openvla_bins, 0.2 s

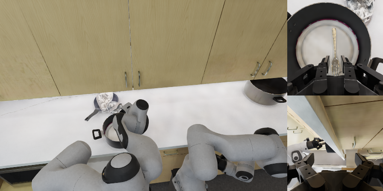R 405 422 1282, -91 -38 16, -16 70 70, 85. L -106 196 1234, -30 45 84, 66 -53 53, 25. Camera 1149, 0 -71 -71

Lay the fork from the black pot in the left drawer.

128 128 128 128 128 128 255 128 128 130 128 128 128 76
